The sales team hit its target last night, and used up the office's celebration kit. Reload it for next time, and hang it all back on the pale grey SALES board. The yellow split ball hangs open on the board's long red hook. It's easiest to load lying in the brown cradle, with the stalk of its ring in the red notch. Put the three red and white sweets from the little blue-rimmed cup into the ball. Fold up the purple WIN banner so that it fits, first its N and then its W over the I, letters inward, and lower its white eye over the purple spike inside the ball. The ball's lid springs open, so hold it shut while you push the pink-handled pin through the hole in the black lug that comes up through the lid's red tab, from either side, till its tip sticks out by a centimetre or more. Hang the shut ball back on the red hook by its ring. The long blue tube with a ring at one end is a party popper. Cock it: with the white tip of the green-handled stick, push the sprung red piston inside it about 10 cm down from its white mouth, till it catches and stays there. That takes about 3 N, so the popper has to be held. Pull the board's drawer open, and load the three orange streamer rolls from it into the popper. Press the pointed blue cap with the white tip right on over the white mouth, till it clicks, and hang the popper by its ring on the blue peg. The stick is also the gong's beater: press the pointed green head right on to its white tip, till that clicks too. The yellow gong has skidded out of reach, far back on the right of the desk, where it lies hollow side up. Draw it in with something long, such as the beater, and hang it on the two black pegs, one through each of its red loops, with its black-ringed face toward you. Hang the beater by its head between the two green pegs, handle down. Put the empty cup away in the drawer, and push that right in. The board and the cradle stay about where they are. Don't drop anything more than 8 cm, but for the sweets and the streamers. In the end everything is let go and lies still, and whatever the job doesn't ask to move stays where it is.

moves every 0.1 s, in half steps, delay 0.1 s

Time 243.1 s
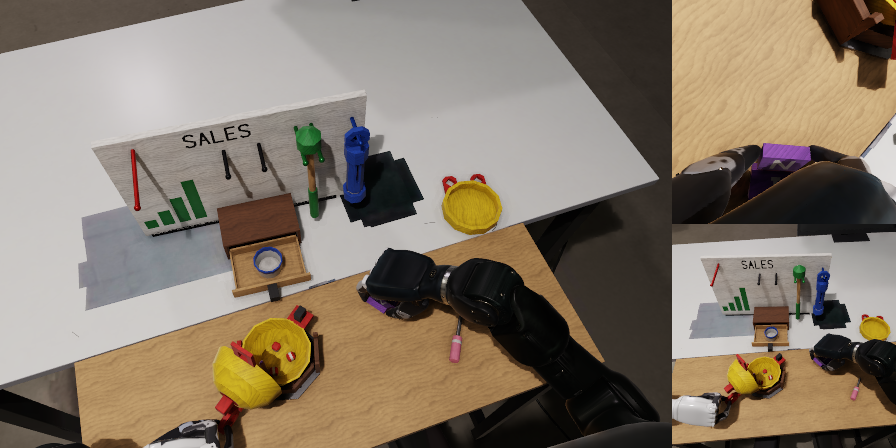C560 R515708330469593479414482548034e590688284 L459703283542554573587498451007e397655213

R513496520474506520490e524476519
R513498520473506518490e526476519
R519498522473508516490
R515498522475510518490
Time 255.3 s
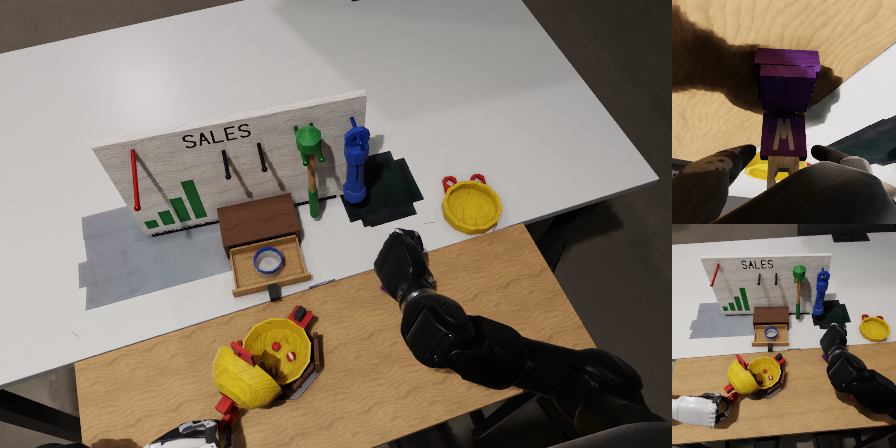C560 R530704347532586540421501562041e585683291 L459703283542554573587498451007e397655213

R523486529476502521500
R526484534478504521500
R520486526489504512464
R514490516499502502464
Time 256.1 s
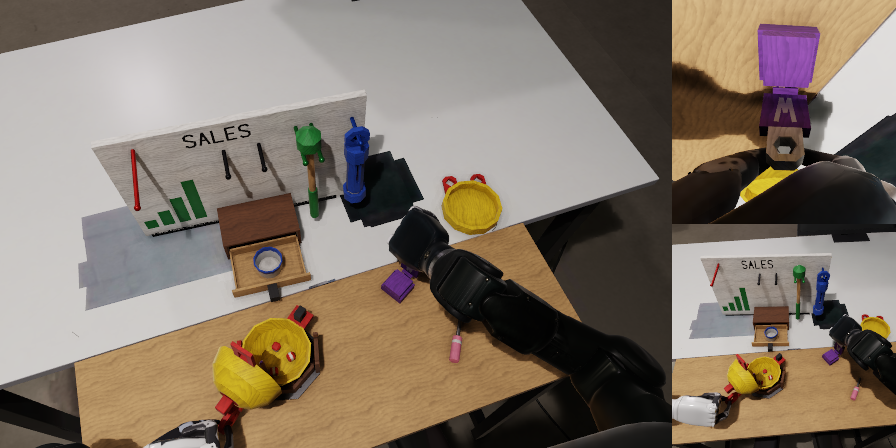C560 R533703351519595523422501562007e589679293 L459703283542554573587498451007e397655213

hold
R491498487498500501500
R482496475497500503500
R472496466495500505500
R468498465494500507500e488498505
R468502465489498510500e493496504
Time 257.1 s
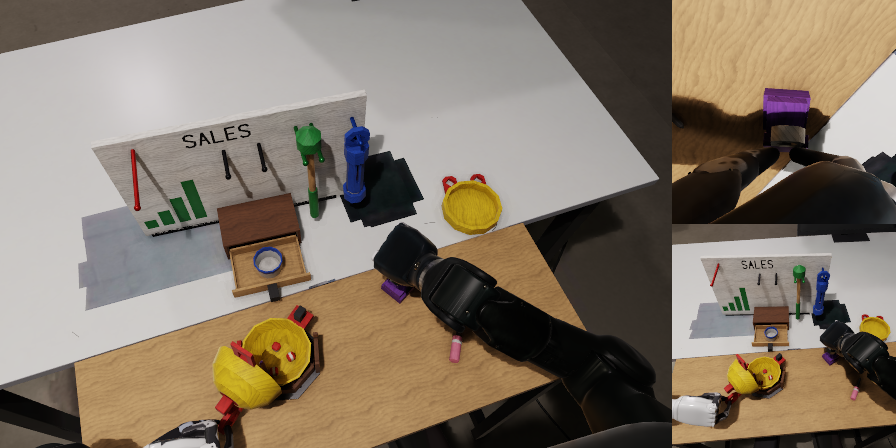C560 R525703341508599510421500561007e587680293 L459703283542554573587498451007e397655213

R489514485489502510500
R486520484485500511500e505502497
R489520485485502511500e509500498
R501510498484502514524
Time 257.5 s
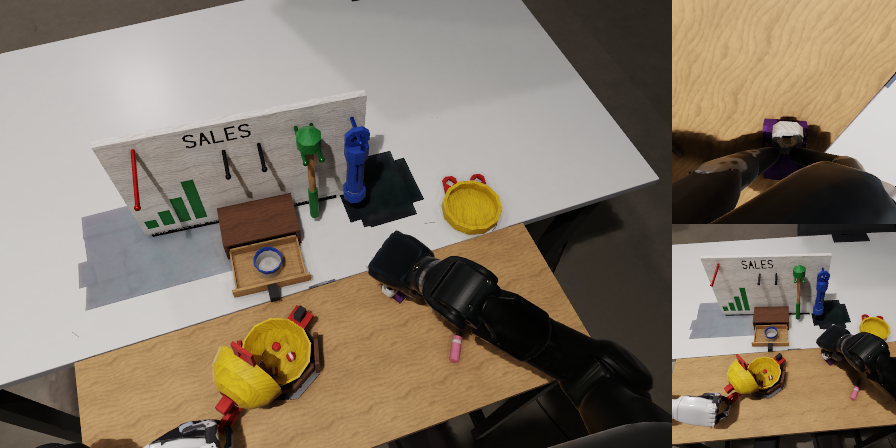C560 R522705337500600500421500562007e587681292 L459703283542554573587498451007e397655213

R508502508478500519524
R516498519479502515540
R518496519485504511533
R514494516487504511517e527474515
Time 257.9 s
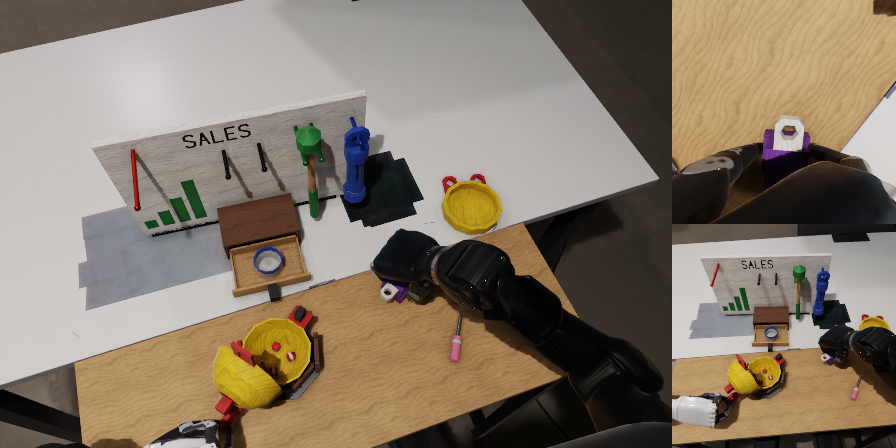C560 R523707337489598485421501561045e590680293 L459703283542554573587498451007e397655213

R511492515489502512506e528472518
R516494517
R510498511
hold
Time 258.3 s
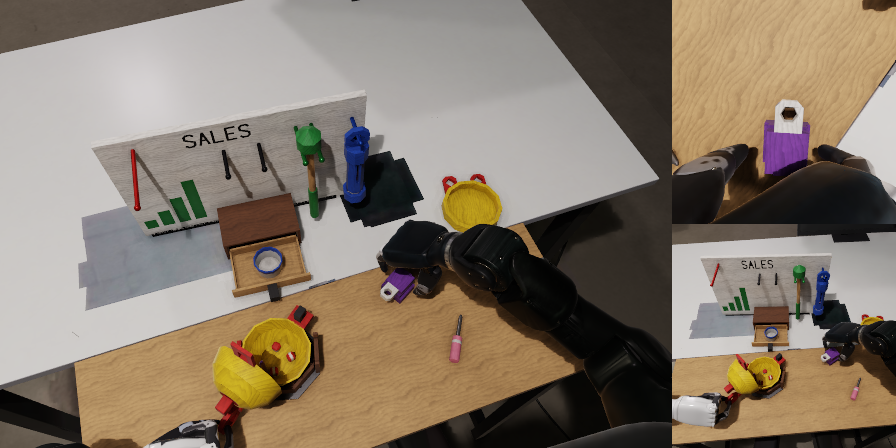C560 R524705340483596479422500562053e593676295 L459703283542554573587498451007e397655213

hold
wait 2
R501512504500506500506
R504524509500512500506
R502520507500510500505
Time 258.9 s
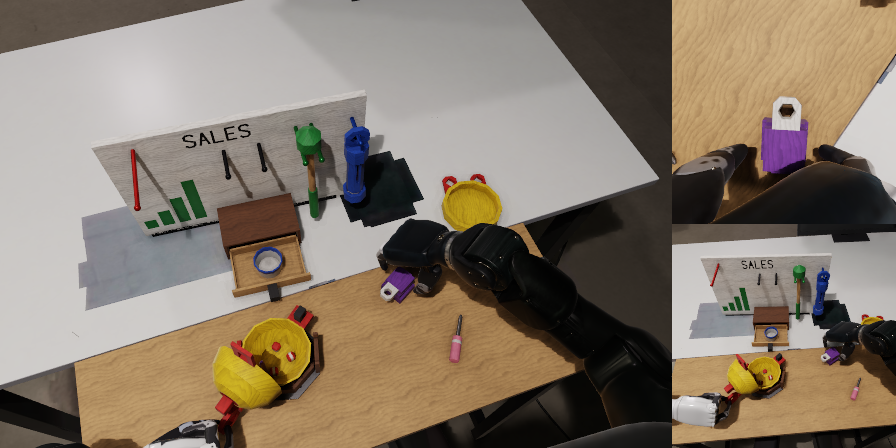C560 R524706340483596479422500563054e593676295 L459703283542554573587498451007e397655213

R499524498
R497524497
R499526496
R499518496
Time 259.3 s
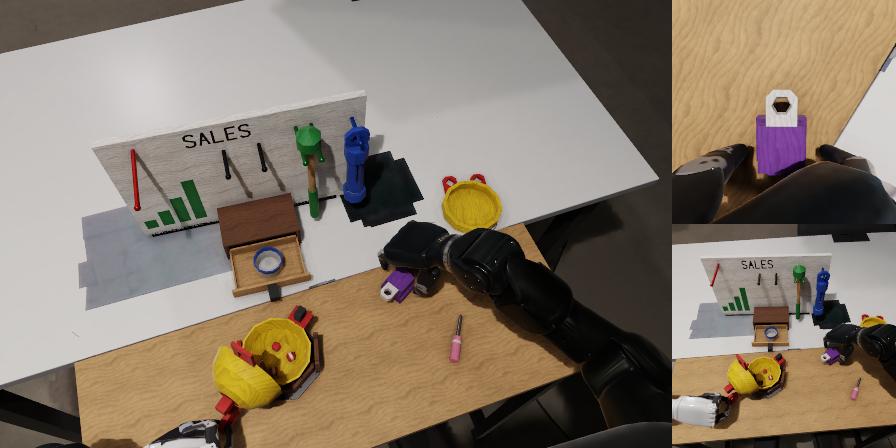C560 R525710342481596480425499566055e593678294 L459703283542554573587498451007e397655213

R499514498e502500501
R499516498e500500500
R501518498
R502518501
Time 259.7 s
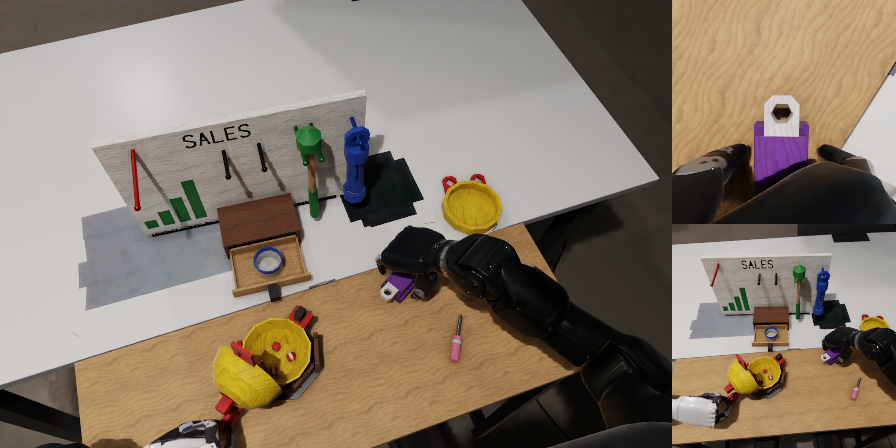C560 R524712341482596480425499566055e593679293 L459703283542554573587498451007e397655213

R502514499
R501508496499502498464
R501504498499500498464
R498504499500500500485
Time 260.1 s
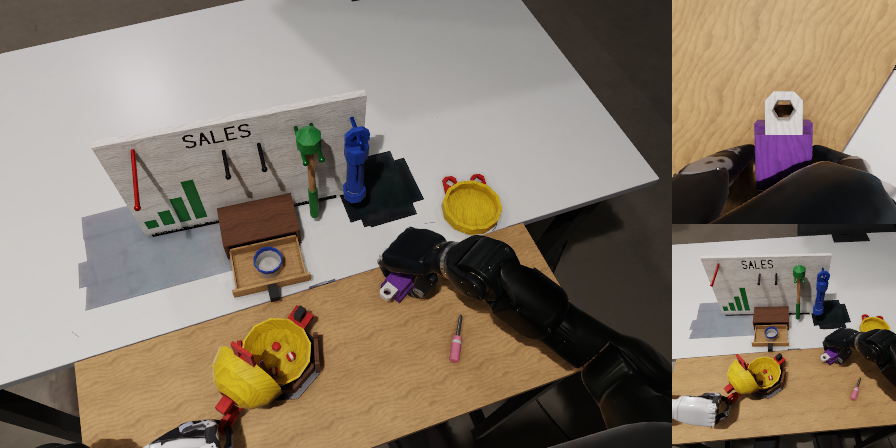C560 R525714342482596480425500566041e593679293 L459703283542554573587498451007e397655213

R499504498500500500486
R501504498498500499486
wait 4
R499472498
R499442498
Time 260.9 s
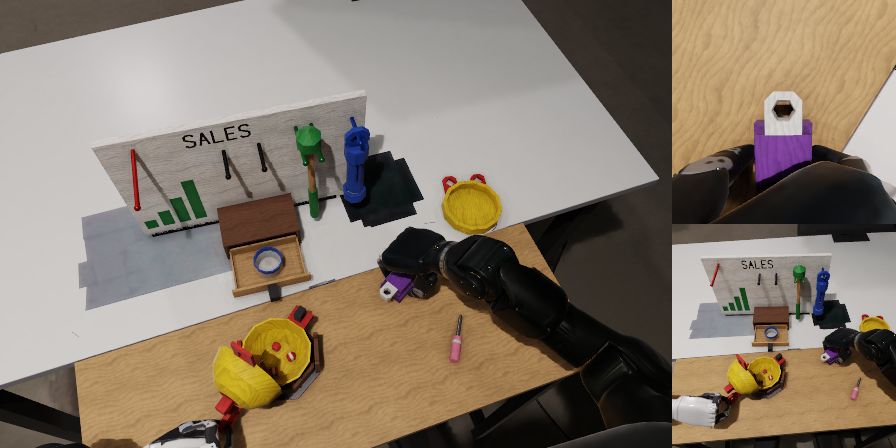C560 R525714341482596479425500566041e593678293 L459703283542554573587498451007e397655213

R479416493501492502490
R465400491503484505490
R449418481503484505490
R442440479503490505490e472466530
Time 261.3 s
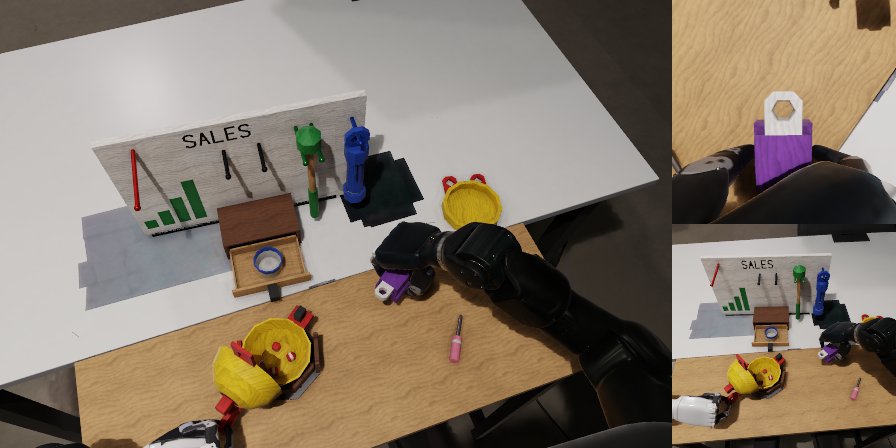C560 R521702337484596476421502561041e591674297 L459703283542554573587498451007e397655213

R439458472501492504490e469472525
R440466468504492501490
R435470464502494501490
R433476462501494502490
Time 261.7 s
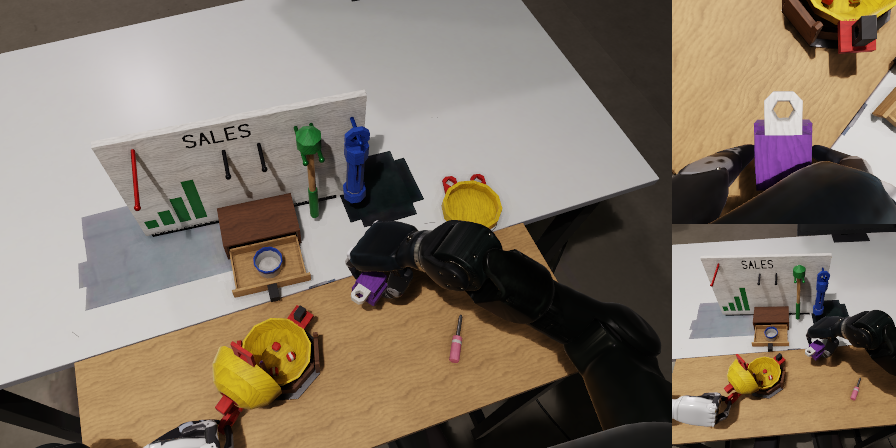C560 R510695332484595475419501558041e584670301 L459703283542554573587498451007e397655213

R431478462501492502490
R432482460501494502490
R430482459501494502490
R431486457501494502490
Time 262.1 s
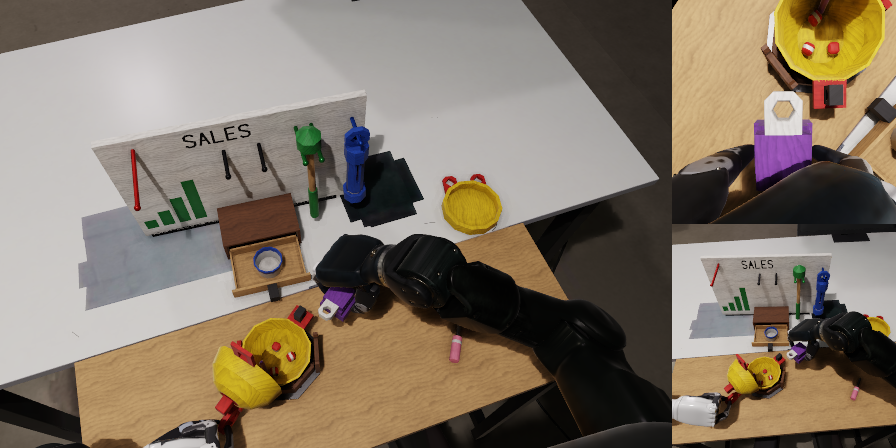C560 R500693326484595474417501556041e575670302 L459703283542554573587498451007e397655213

R430488459
R432490458
R438494459499494502490
R447498466
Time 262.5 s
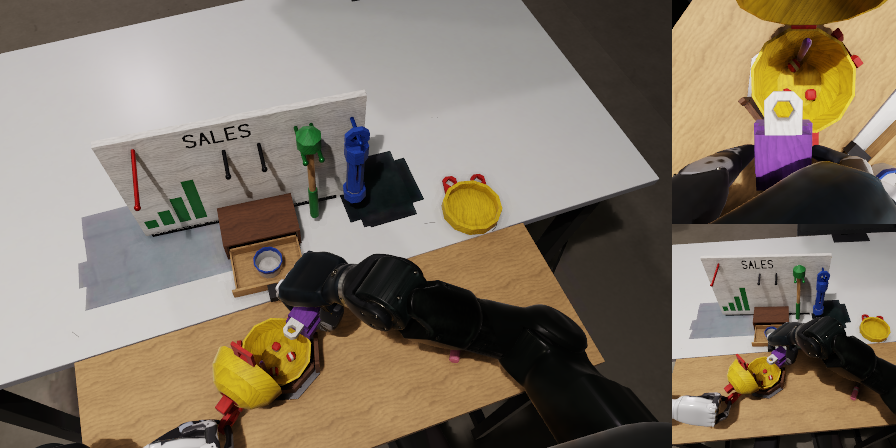C560 R486692317484595475416500554041e563671300 L459703283542554573587498451007e397655213

R458498472
R467498477
R475496483
R486504490
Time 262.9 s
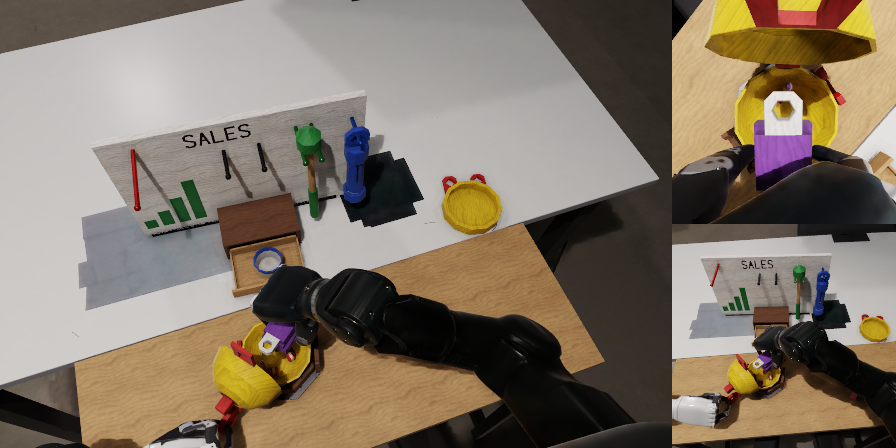C560 R478692313484595474414500552041e555672297 L459703283542554573587498451007e397655213

R495508495
R499512496
R501514498
R501514498
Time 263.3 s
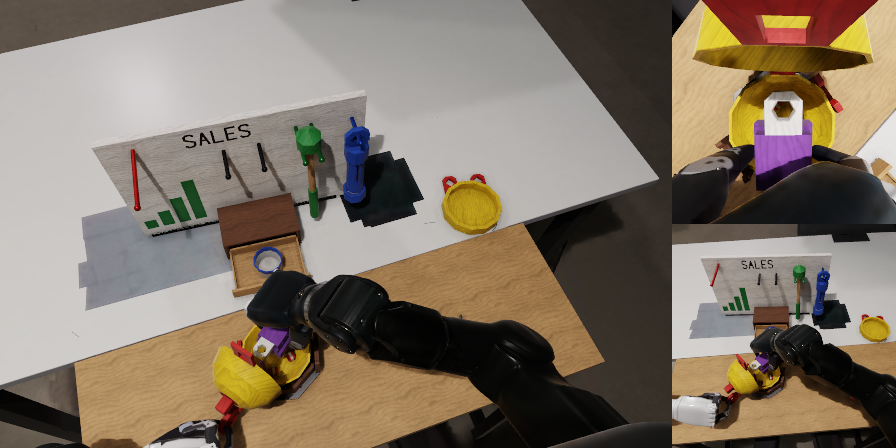C560 R477694312484595474415500552041e554673296 L459703283542554573587498451007e397655213

R500514500e495524478
R500508500e493522480
R497504495
hold
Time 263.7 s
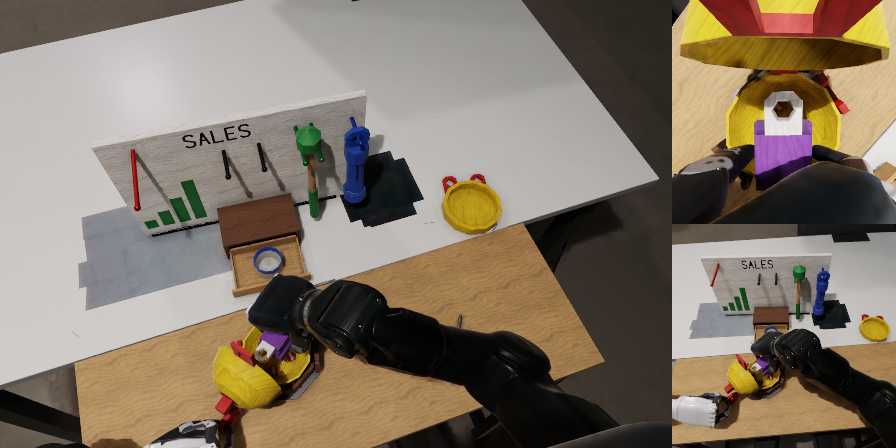C560 R477697311485595474415500552041e553676293 L459703283542554573587498451007e397655213

R499496502
R499494502
R499494502
hold
hold
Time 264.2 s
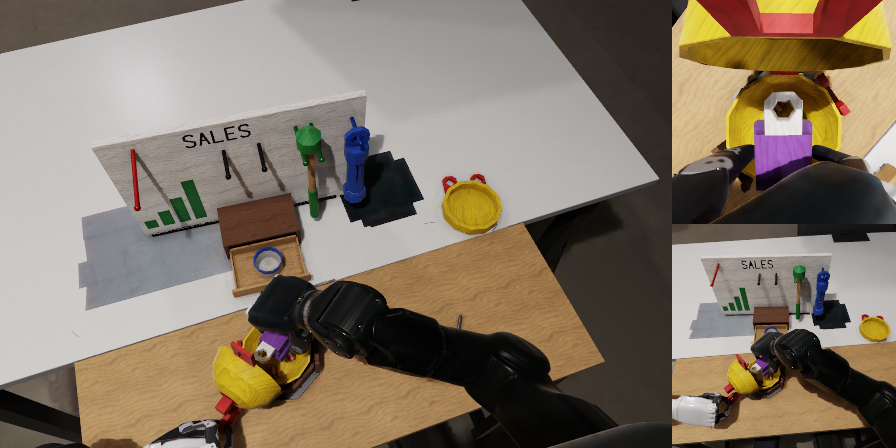C560 R477697311484595474415500553041e553676293 L459703283542554573587498451007e397655213

R499502496500498500490
R499504489501496498490
R497506487
R496510491
R498514493
R499516496
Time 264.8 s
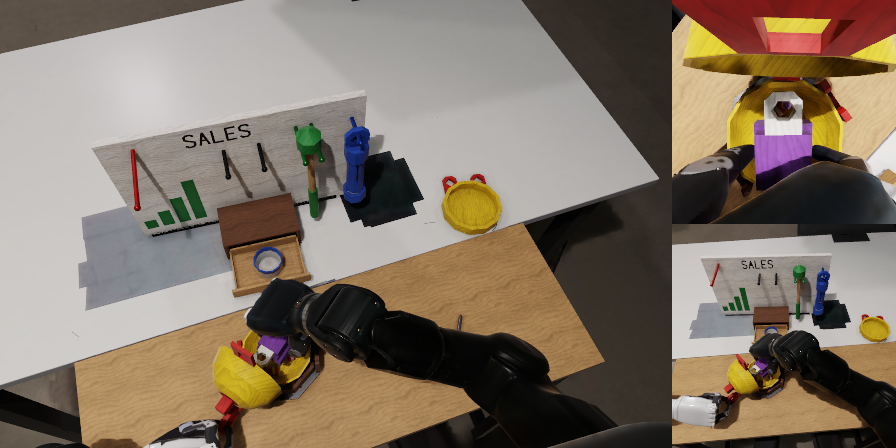C560 R477698310485595474414501551041e553677293 L459703283542554573587498451007e397655213

R498516501e493518480
R497516503e491520479
R495516497
R497518497
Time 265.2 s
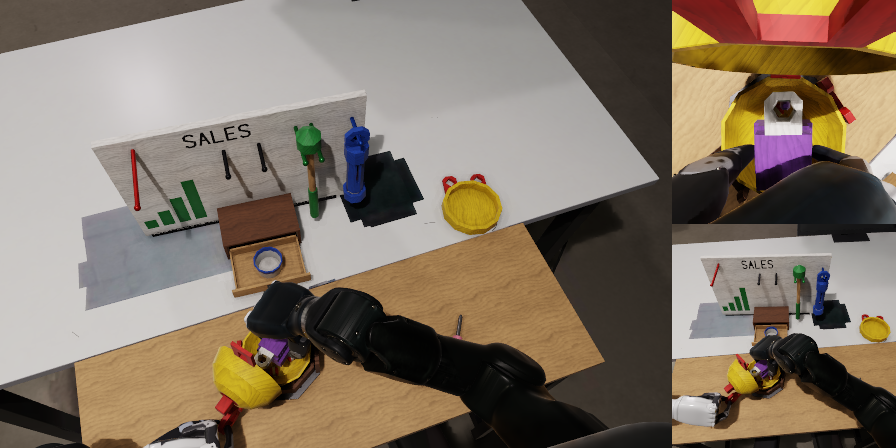C560 R476701310486596474414501551041e552679290 L459703283542554573587498451007e397655213

R498516499
R501516498
R499516498
R498516499e494516482
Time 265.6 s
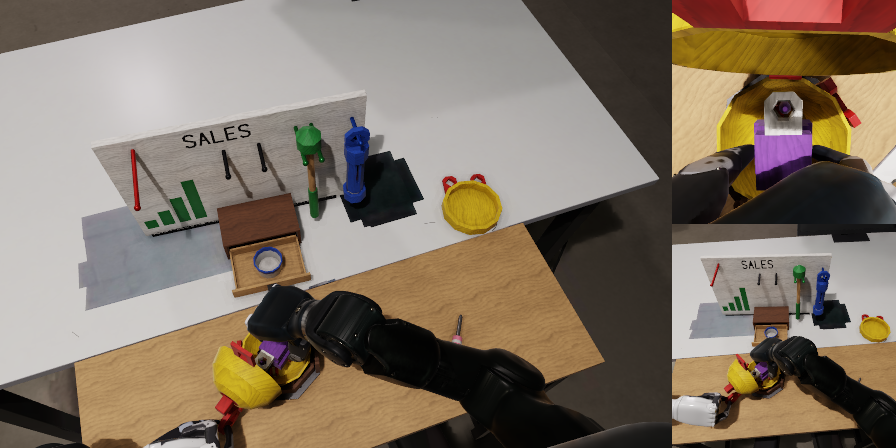C560 R476703310485595474414501551041e552681289 L459703283542554573587498451007e397655213

R499516498e495516480
R500512494
R501506498
hold
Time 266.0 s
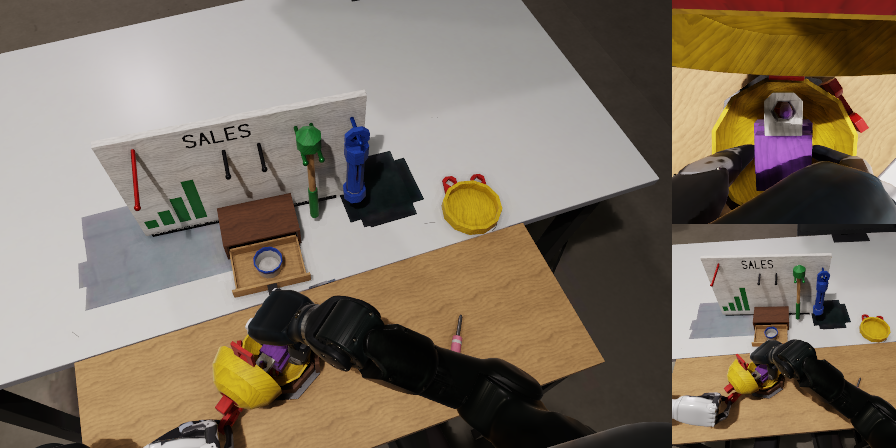C560 R476706310486596474414501551041e552683286 L459703283542554573587498451007e397655213

hold
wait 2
R498500499500500500514
R498500499500498500513
R498500499500498500509
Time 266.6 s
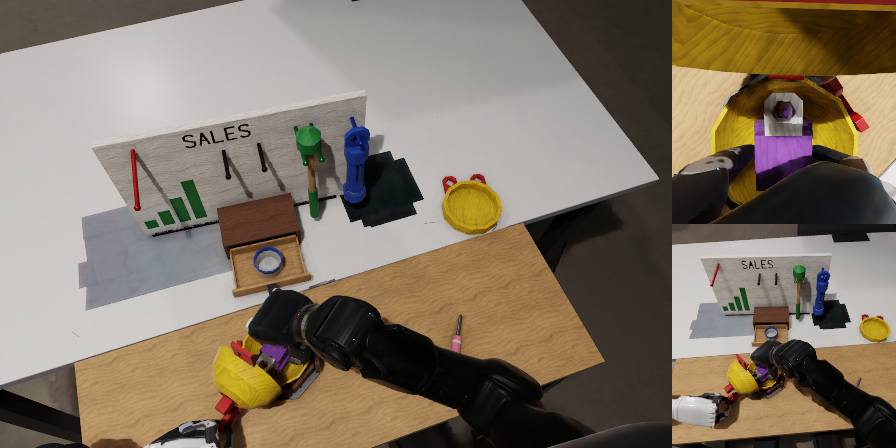C560 R476706310486596474414501551042e552683286 L459703283542554573587498451007e397655213

hold
hold
hold
R502474501
R503448503
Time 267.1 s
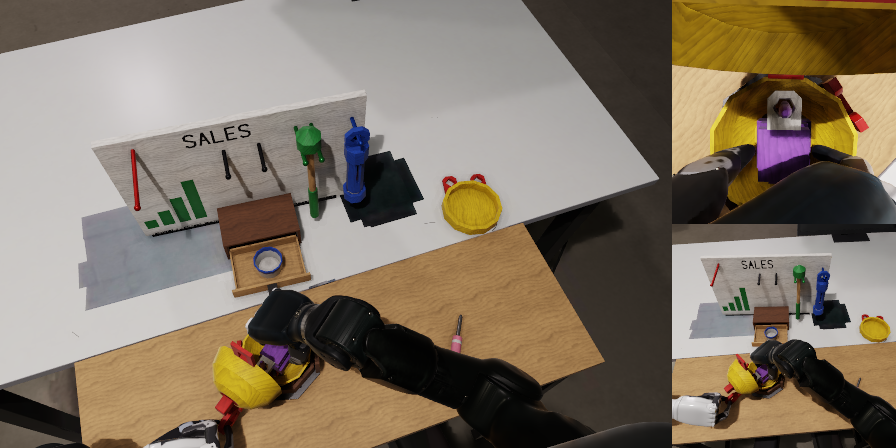C560 R476706310486596474414502551043e552682287 L459703283542554573587498451007e397655213

R504432507
R511432520
R536448538516498494500
R555462551523496491500
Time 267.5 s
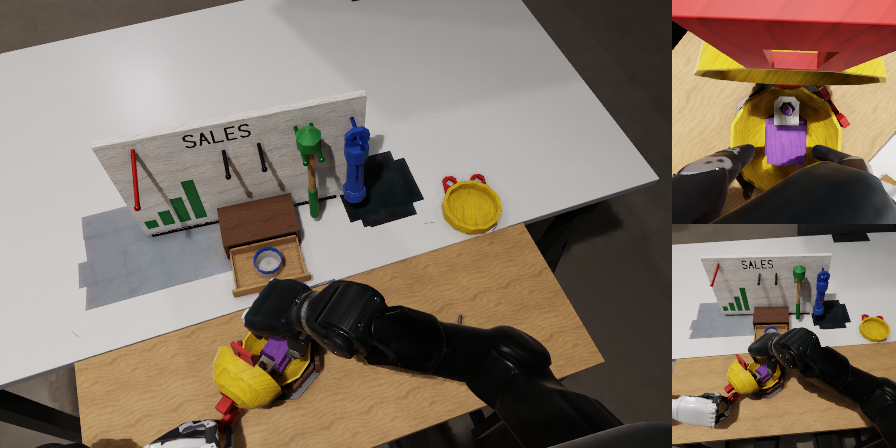C560 R477694310485595473413500550043e554673296 L459703283542554573587498451007e397655213

R553478543519498490500
R557488542517498490500
R564492539520494489500
R568494540519494490500
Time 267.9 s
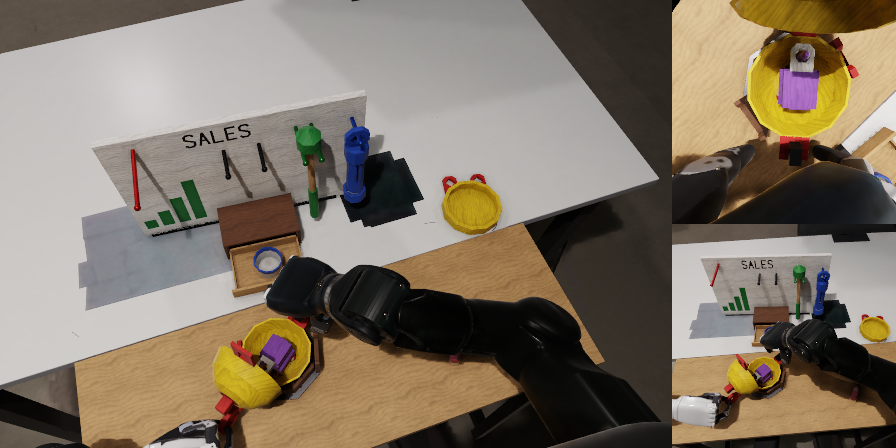C560 R486690318490598485412498547043e562667302 L459703283542554573587498451007e397655213

R571500537519496490500
R576502534521496489500
R573506529520496489500
R576510526519496490496
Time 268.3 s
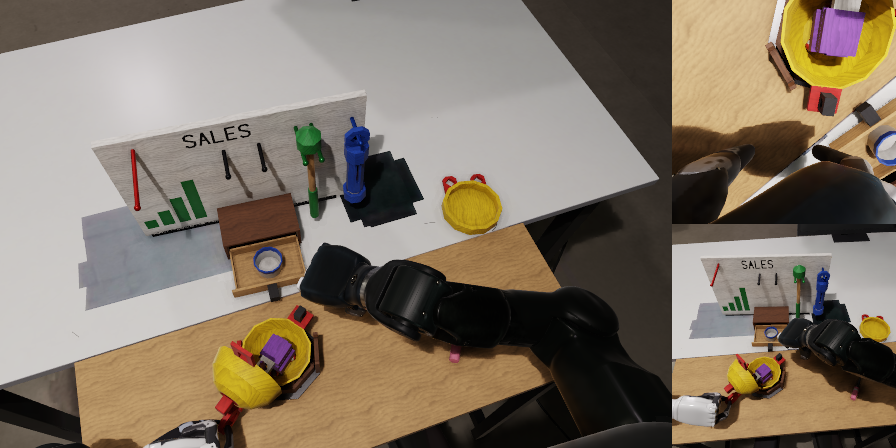C560 R498689324497600499410498543043e573665304 L459703283542554573587498451007e397655213

R580512525521496491500
R579514521520496489500
R578518516518496488500
R581520513519496490500
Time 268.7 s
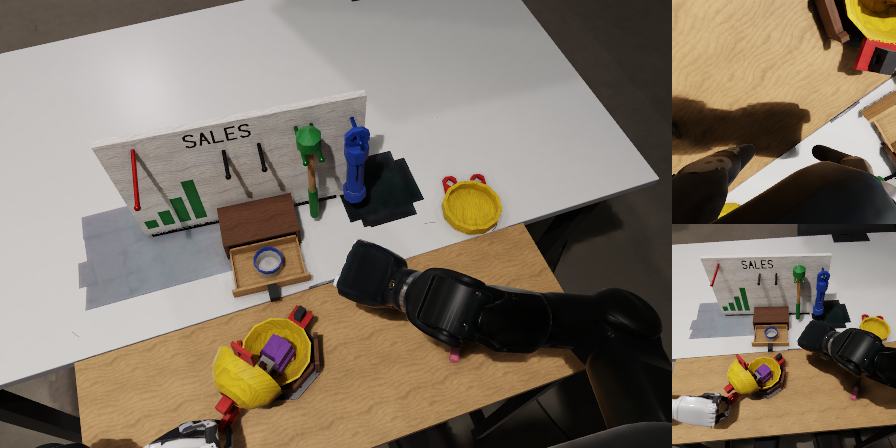C560 R511690328502599513408497539043e586665304 L459703283542554573587498451007e397655213

R580522509517496490500
R582528503516496488500
R582528501518496488500
R579530500515496489500e574514461
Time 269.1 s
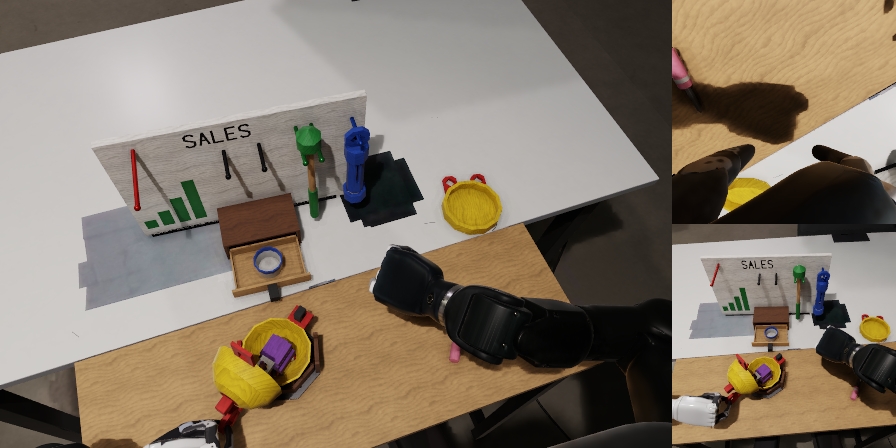C560 R525692330506596527406496534043e600666300 L459703283542554573587498451008e397655213

R580534494513498491500e574516453
R579534490513498491500
R573532488513498491500
R551524493506500493500
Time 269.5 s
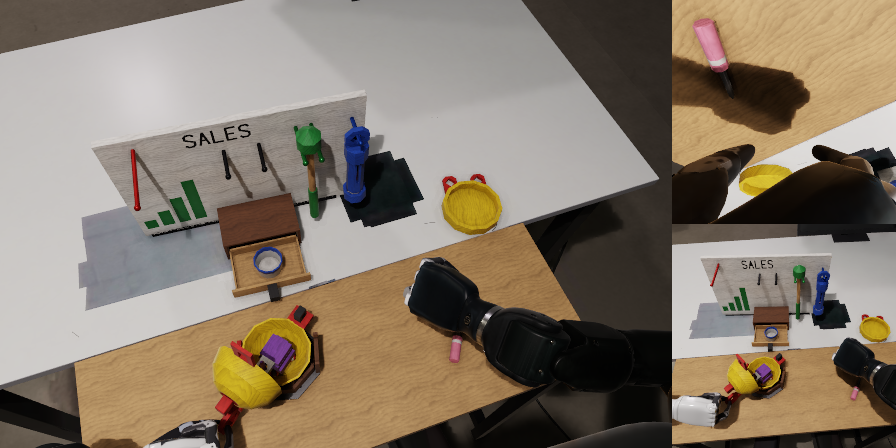C560 R537697330509592538405497531043e613668293 L459703283542554573587498451008e397655213

R542524488504498493500
R537520491508498494500
R538520489505498495500e531510467
R534520490502498494500
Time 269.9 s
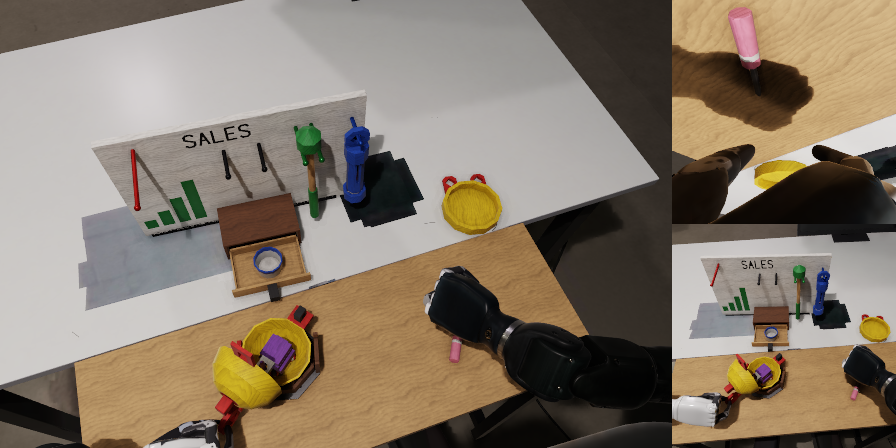C560 R545700329512589543404498529043e620668287 L459703283542554573587498451008e397655213

R529514493503500497500
R524510496
R522510495503500497500
R521508497
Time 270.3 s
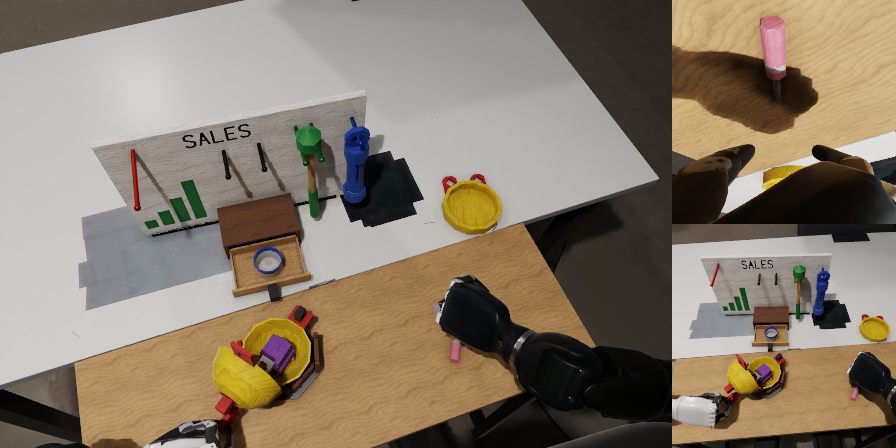C560 R549702327513588545404499528043e624669283 L459703283542554573587498451008e397655213

R517508496503500497500
R516506496
R509506496
R507504498e505506489
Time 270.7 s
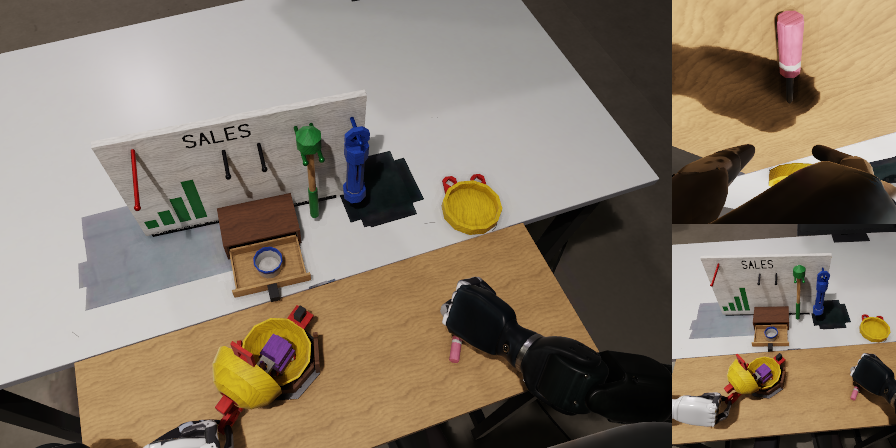C560 R551703327514587547404500528043e626669282 L459703283542554573587498451008e397655213

R504502499e504506491
hold
hold
hold
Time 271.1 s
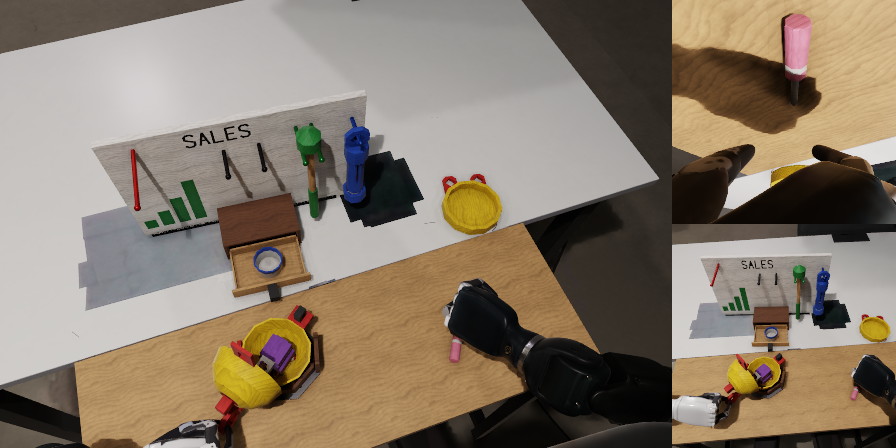C560 R552704327514587547404500528043e626670280 L459703283542554573587498451008e397655213

hold
R491510473
R479518447
R478520451
R477524455
R483520462
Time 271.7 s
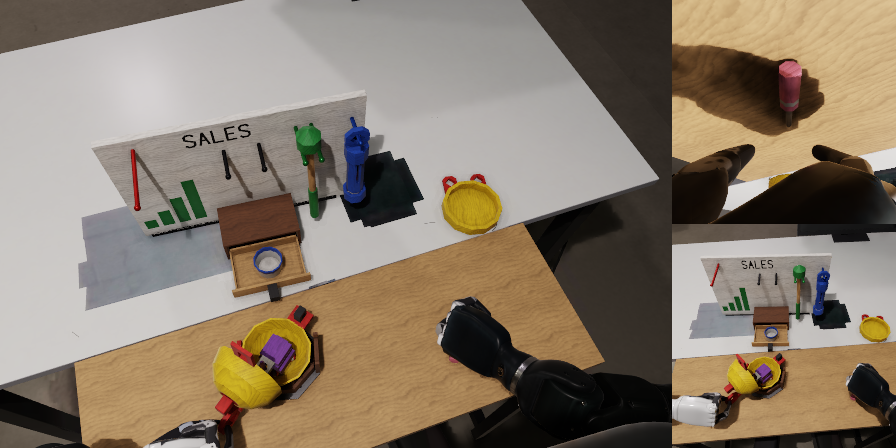C560 R549706320514586548404500528043e623675278 L459703283542554573587498451008e397655213

R480524458
R487528472
R494530484
R498526491e500518475
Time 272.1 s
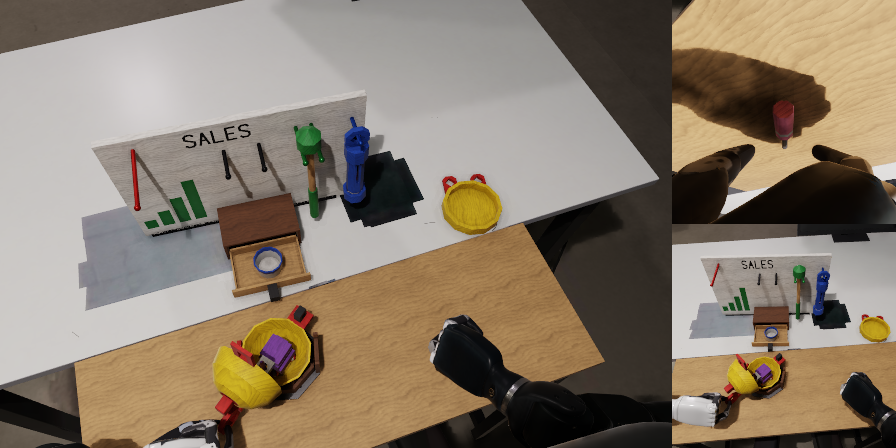C560 R546709315514587548404500528043e621680275 L459703283542554573587498451008e397655213

R500522494e502516478
R499520496
R501518498
R501516498
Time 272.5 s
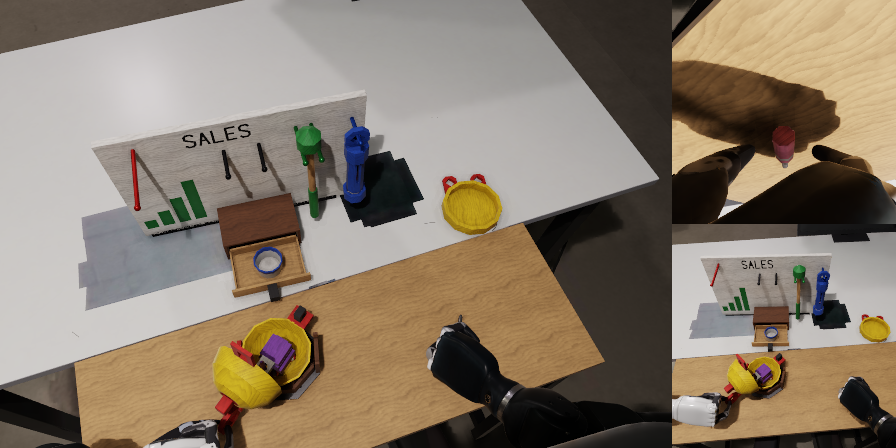C560 R546714314514587547404501528043e621683272 L459703283542554573587498451008e397655213

R501516498
R500512500
R500506500500498500460
R501504498500498500460
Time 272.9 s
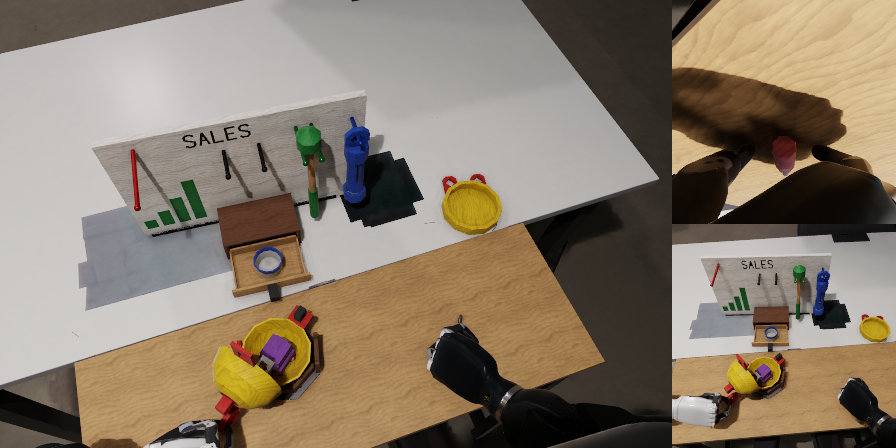C560 R546716314514587547404500528028e621683271 L459703283542554573587498451008e397655213

R501502498500500500490
R502502499500500500491
R502502499500500500491
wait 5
R498474499
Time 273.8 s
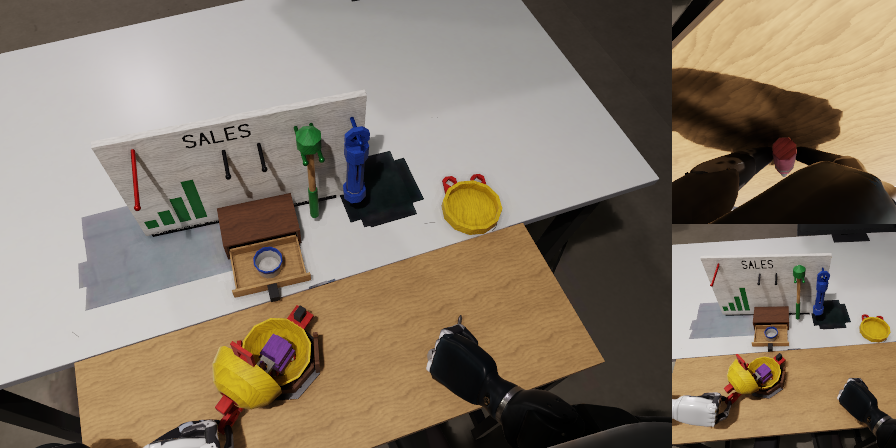C560 R546716314513587548404500527013e621683271 L459703283542554573587498451008e397655213

R494446498
R468430498505486505491
R444426500510472511491
R433432495509466513491
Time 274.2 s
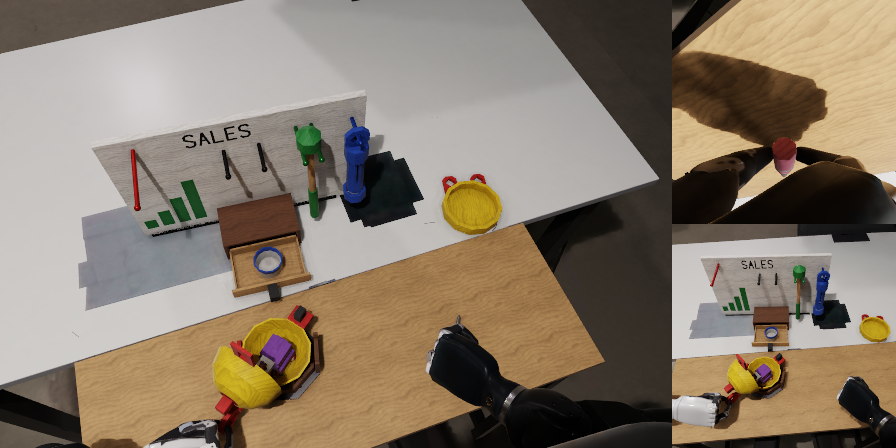C560 R543709312510587548402499522013e620681274 L459703283542554573587498451008e397655213

R429434494509464513491
R428436492509464513491
R430438490510464511491
R430440484510464509491
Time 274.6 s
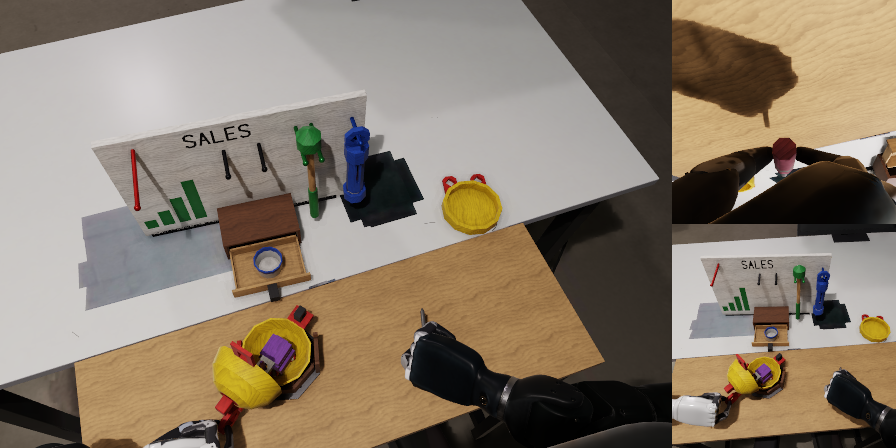C560 R530698309491586551400491498013e617676282 L459703283542554573587498451008e397655213

R431442480510464509491
R430446476508462510491
R432450476508464508491
R455464488507478506491
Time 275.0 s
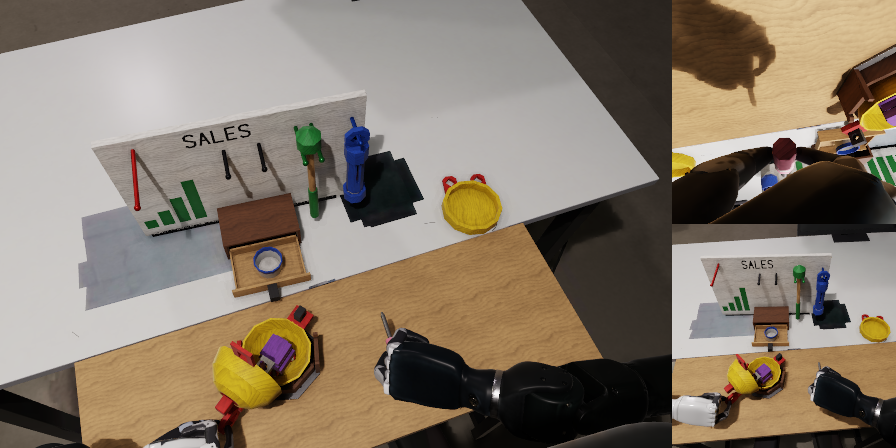C560 R517689304473583550405486473013e613671290 L459703283542554573587498451008e397655213

R455464482507476506491e473462540
R445464471505468503491e467450549
R460468486506476502491
R458466487508476502491
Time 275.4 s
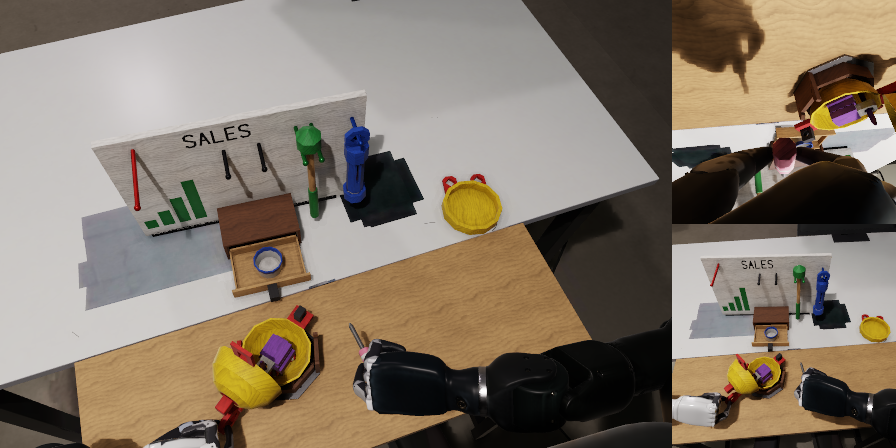C560 R509683300463581546412484456013e607665297 L459703283542554573587498451008e397655213

R450468470506468502491
R440464462507462504491e451444547
R439466464508462502491e448434548
R461476482506476500491
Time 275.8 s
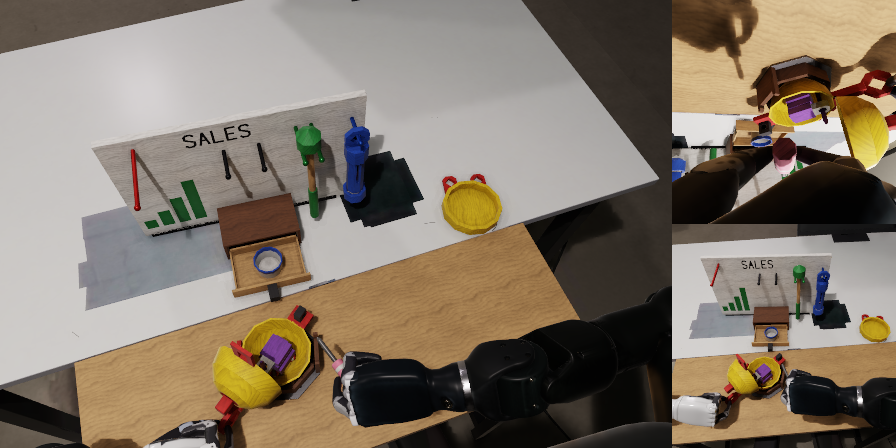C560 R500679293453580538423485438013e601659303 L459703283542554573587498451008e397655213

R465478483506480500491
R466486473505476497491
R464484470504476499491e457444530
R475486483502484501491e469442525
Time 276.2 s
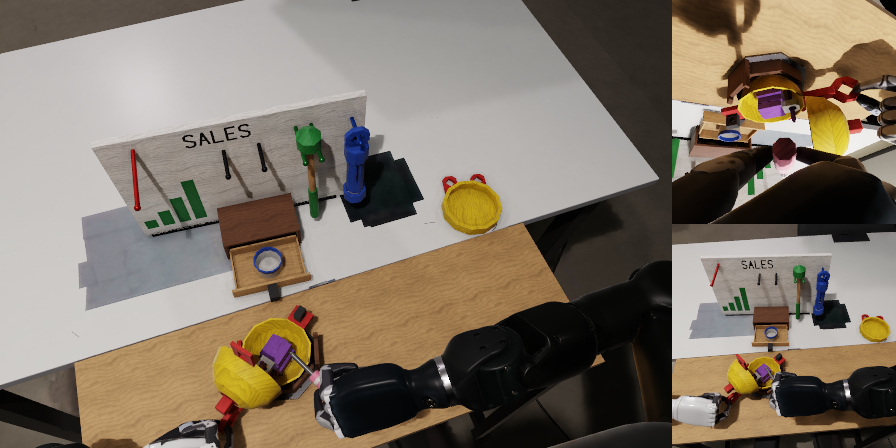C560 R494677289449579533434487426013e595652308 L459703283542554573587498451008e397655213

R480486489504486499491
R480488489504488499491
R481492485502488499491
R484494483502488499491e472460513
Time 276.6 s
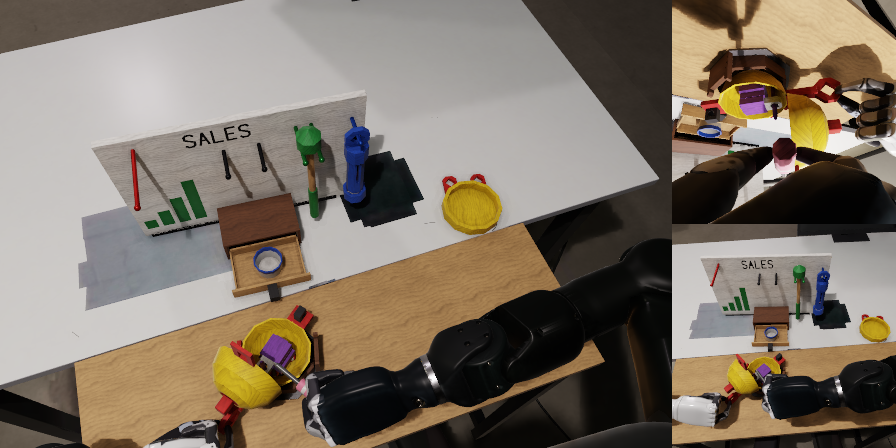C560 R490676287447579530440489421013e590645311 L459703283542554573587498451008e397655213

R483494485502488499491e472454513
R483490487504488499491
R482490489502490499491
R487492488500492500491
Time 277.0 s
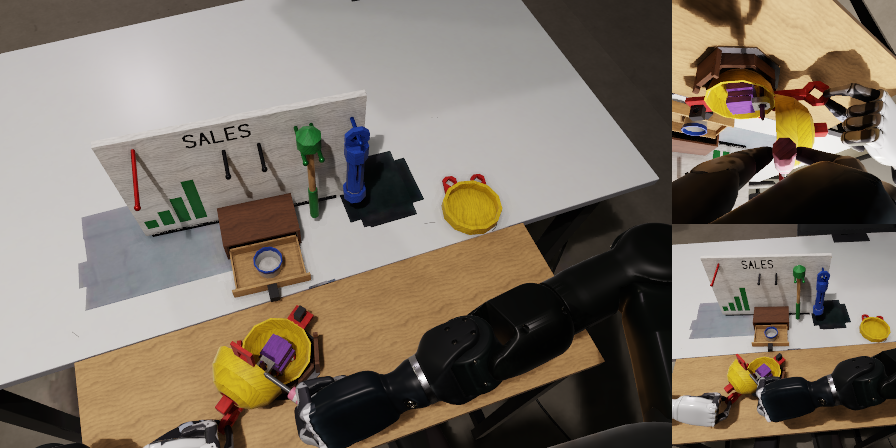C560 R488676284446580527445491417013e586639313 L459703283542554573587498451008e397655213

R492494492e486478505
R495496495e491480504
R497494497
R497494497
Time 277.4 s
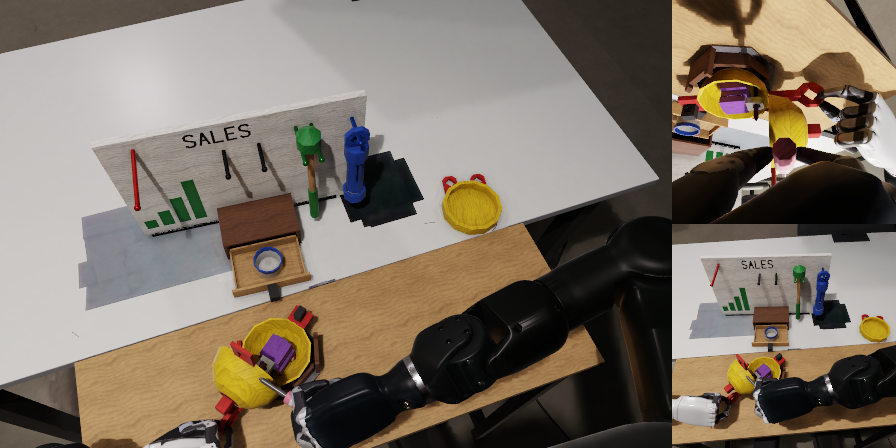C560 R487676284446580525447491416013e584637314 L459703283542554573587498451008e397655213

R497494497
R497496497
R499498498
hold
